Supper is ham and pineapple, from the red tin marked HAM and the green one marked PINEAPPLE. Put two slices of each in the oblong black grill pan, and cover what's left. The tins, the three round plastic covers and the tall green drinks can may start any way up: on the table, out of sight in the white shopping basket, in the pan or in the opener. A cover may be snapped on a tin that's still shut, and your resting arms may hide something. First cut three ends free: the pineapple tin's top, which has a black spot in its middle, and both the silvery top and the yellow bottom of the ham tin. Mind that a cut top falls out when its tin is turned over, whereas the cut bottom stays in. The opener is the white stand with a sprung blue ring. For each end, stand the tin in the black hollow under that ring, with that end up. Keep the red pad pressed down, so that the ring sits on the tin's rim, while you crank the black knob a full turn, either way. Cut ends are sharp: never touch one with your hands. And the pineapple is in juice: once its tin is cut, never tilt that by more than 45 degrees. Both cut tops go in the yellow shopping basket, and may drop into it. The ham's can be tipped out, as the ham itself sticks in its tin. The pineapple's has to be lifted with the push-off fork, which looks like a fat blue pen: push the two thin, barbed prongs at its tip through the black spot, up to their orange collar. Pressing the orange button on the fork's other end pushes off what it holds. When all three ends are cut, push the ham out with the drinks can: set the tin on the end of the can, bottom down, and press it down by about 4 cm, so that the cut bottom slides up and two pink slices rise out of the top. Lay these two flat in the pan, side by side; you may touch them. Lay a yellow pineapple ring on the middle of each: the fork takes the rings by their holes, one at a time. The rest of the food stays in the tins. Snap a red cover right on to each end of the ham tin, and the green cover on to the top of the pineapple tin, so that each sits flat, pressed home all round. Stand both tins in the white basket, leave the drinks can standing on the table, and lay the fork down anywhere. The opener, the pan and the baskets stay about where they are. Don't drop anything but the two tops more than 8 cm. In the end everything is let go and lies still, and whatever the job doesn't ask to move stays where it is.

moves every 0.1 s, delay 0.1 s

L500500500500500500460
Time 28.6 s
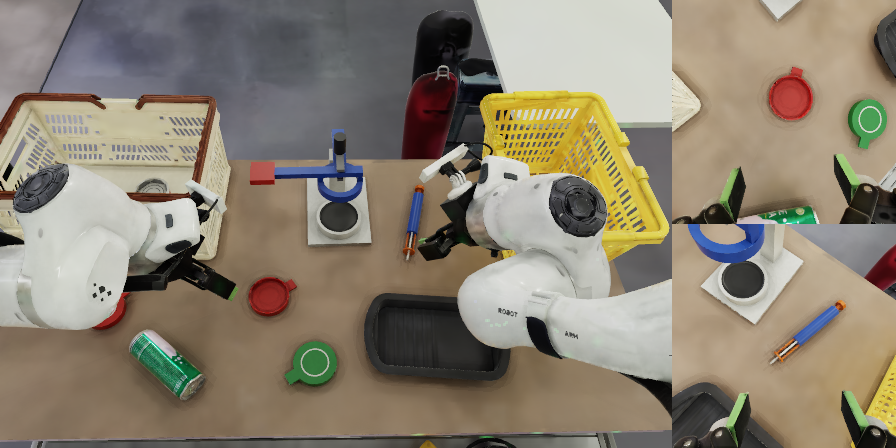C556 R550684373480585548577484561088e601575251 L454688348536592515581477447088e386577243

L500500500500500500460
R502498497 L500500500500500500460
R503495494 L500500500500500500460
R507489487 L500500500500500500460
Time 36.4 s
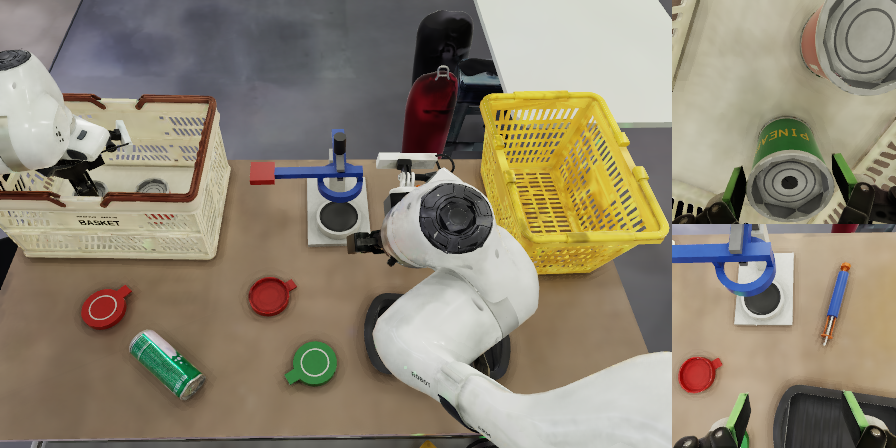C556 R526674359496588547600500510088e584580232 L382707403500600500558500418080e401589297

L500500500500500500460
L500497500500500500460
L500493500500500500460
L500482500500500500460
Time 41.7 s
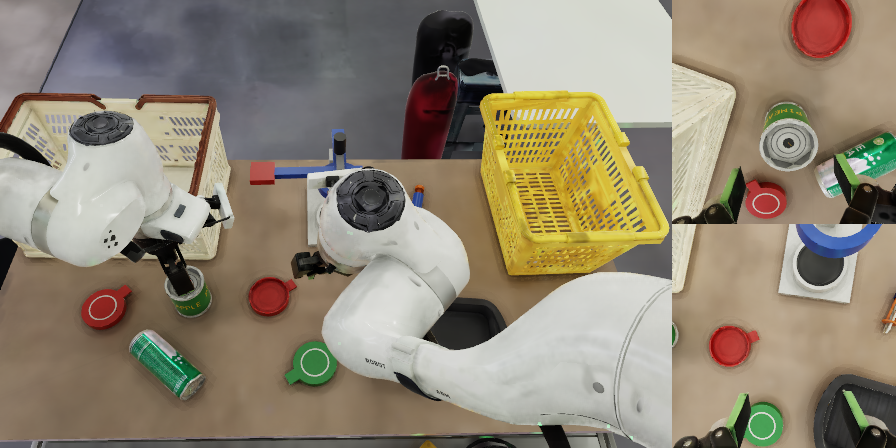C556 R501684353492595530597500525088e583578256 L436689355502600502547500412088e392576253

R451522494505493501500 L489436501502503495500
R449522494508492502500 L491436502502504494500
R447523496513491504500 L501446508502508494500
R445524493517492505500 L509456513502512494500
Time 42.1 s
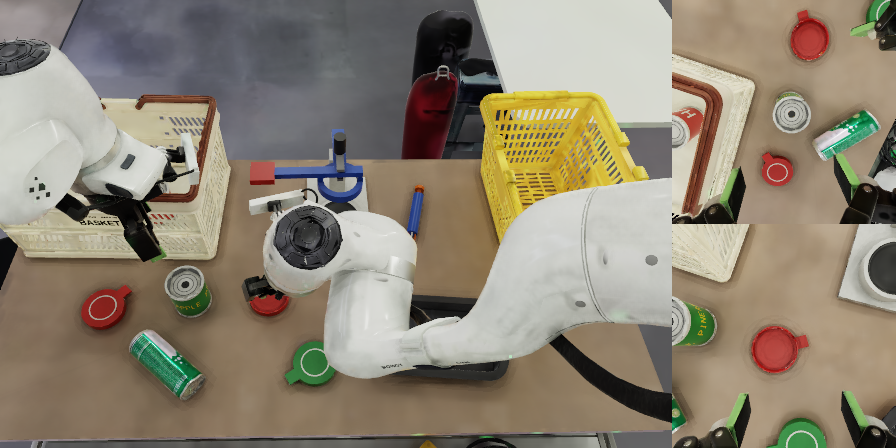C556 R481693349486593535593500537088e586582283 L433662357511599506542501409088e384577243

R452519495520493508500 L526473520501518494500
R456518497520493509500 L535482526500522493500
R460519497521493510500 L542491531499524493500
R460516497522494511500 L544493532500525493500
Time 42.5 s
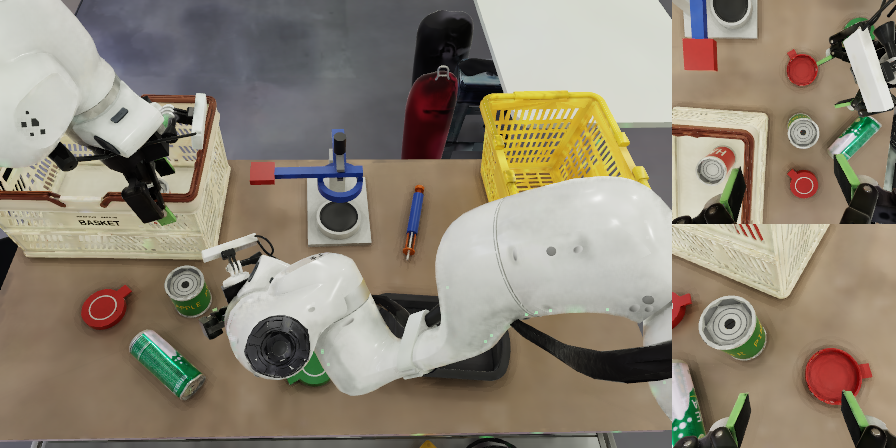C556 R461701346471578555588499548088e576589292 L444652366523597504515500401088e387577251

R462514496521494512500 L545492531499525493500
R466513496518494511500 L544491530498526493500
R478510499512496508500 L539497531497526492500
R485506498507497505500 L535503532496525491500
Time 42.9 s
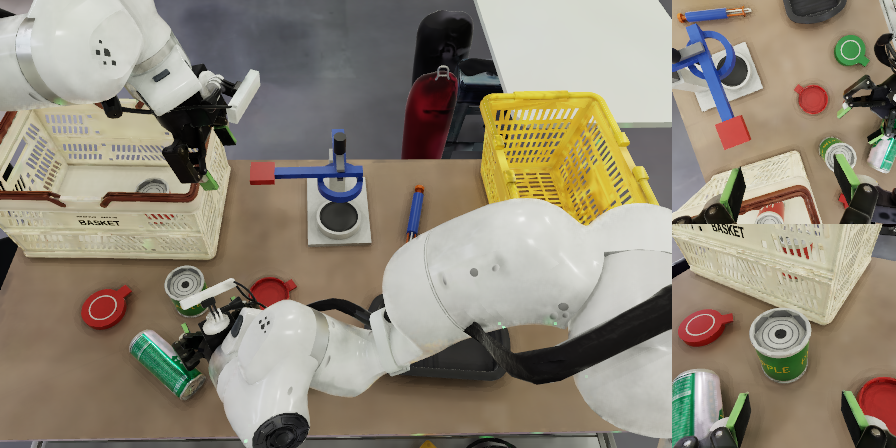C556 R447707344455555570584499554088e566596296 L462650380532594493477501403088e401579271

R494501499503498502500 L522517531494524490500
L514524531493524489500
L505529528493521490500
R499500498 L502528524493519491500
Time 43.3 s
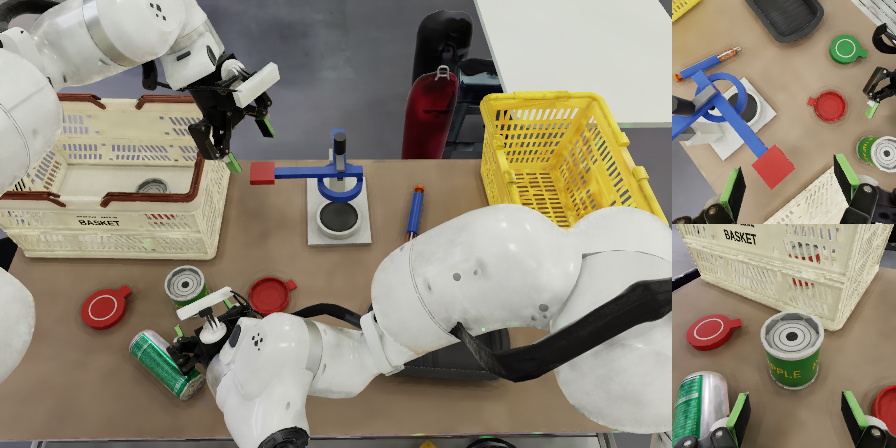C556 R445707344452551572583500555088e563598297 L471659393540588474445500416088e415590293

R499500498 L501518515494513494500
L501510510496508496500
L500500503499504499500
L500496500
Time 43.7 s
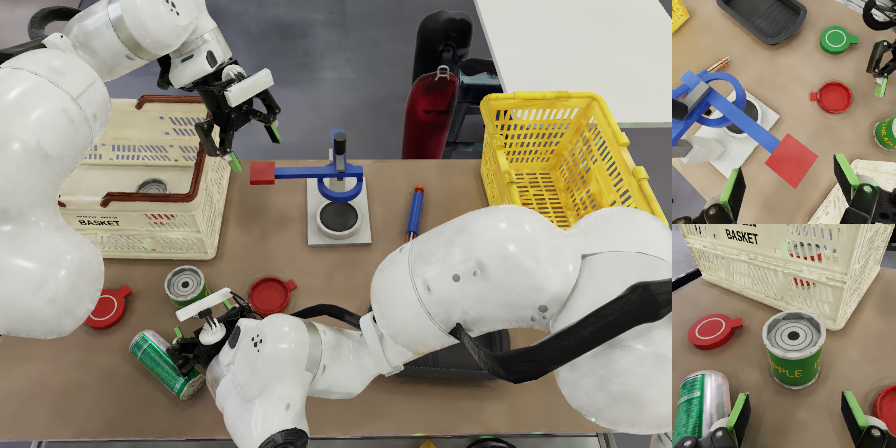C556 R444708343452550572583500556088e563598297 L471668399542582461432500427088e418603309

L499497499
L498499499
L498499499
L498499499
hold
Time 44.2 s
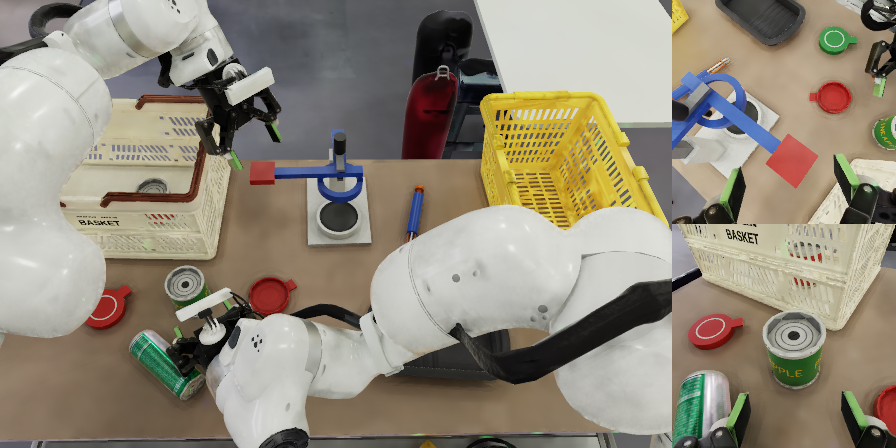C556 R444708343452550572583500556088e563598297 L471667399541582461432500427088e418603309

hold
hold
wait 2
R499502503 L500500500500500500460
R497503506 L500500500500500500460
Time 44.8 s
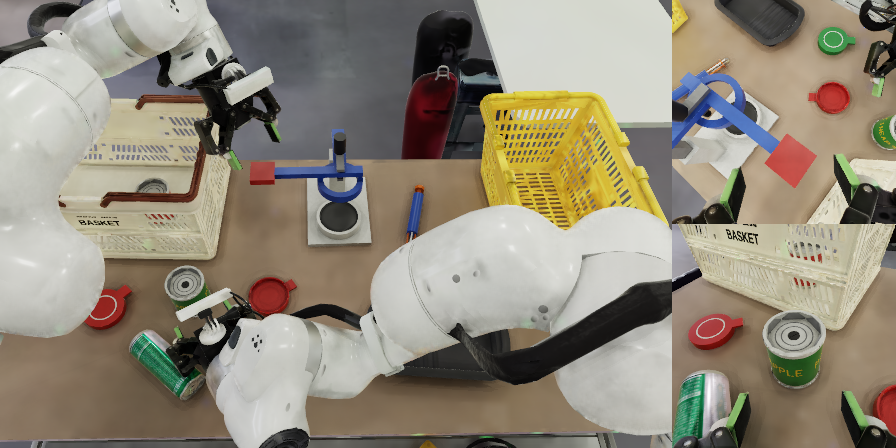C556 R444708343452550572583500556088e563598297 L471667399541582461431500427086e418603309

R492506513 L500500500500500500460
R488508517 L500500500500500500460
R486511522 L500500500500500500460
R485510523 L500500500500500500460
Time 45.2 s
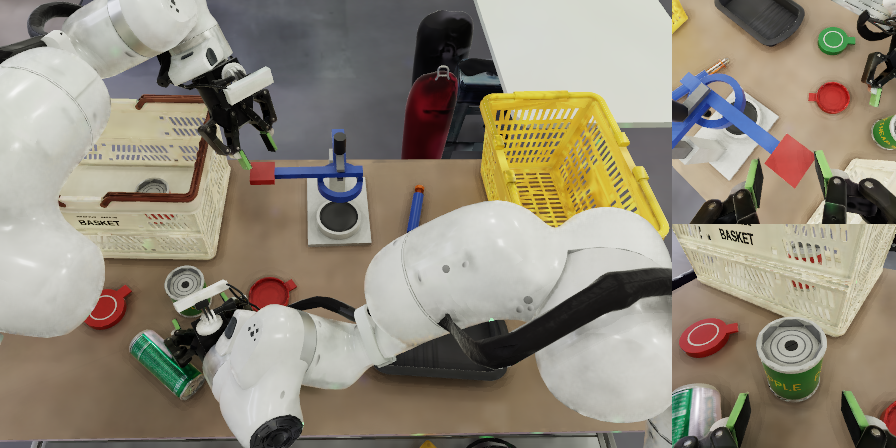C556 R442710349452550572583500556088e561602300 L471667399541582461431500427051e418603309

R485509521 L500500500500500500460
R486509519 L500500500500500500464
R491507513 L500500500500500500474
R494505509 L500500500500500500483
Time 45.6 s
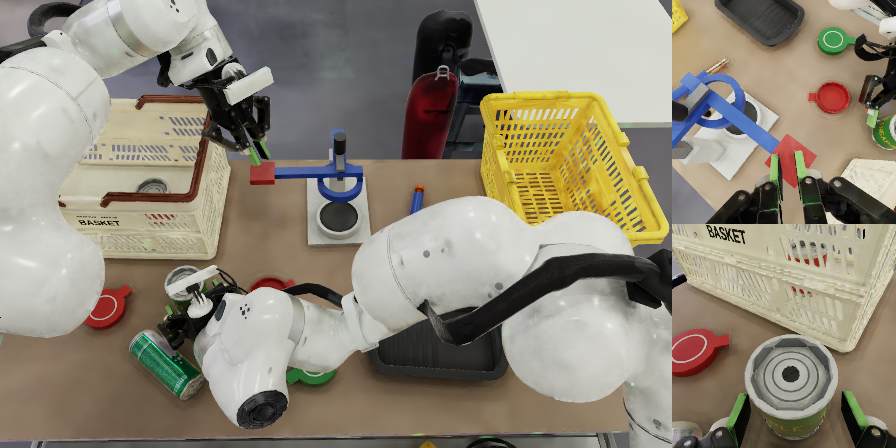C556 R437713357452550572583500556088e559608304 L471667399541582461431500427012e418603309

R497502503 L500500500500500500493
R497500501
hold
hold
